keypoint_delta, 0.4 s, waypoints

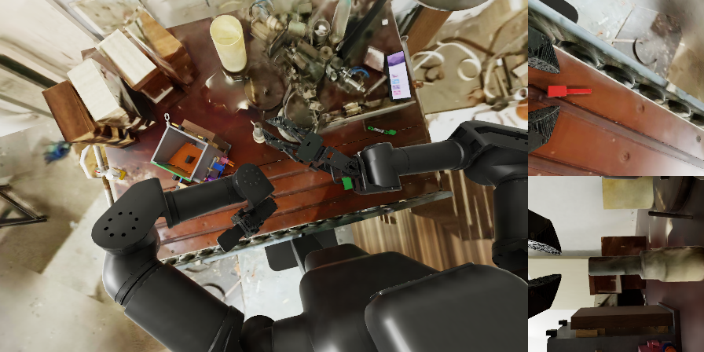R 1 505 149, -85 13 51, -52 -3 -85, 25. L -106 686 -202, -37 83 -42, -64 10 76, 40. Camera 700, -1 100 0, 100 1 0

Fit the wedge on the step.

R500500500502500504498500496 L500499500525496471475503531
